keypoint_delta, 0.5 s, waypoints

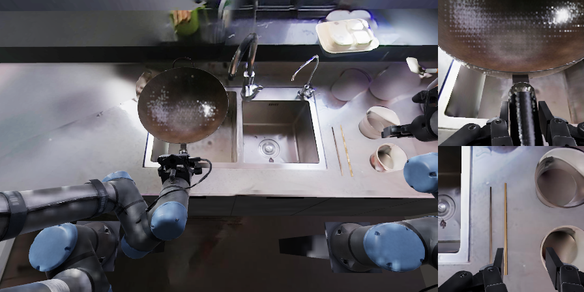R 554 662 328, 0 95 31, 100 0 -1, 44. L -132 727 273, -5 66 75, 100 1 6, 33. Camera 1085, -1 92 40, 100 1 0

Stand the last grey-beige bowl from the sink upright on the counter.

R500500500495500500504500500 L511503477482500496547500503
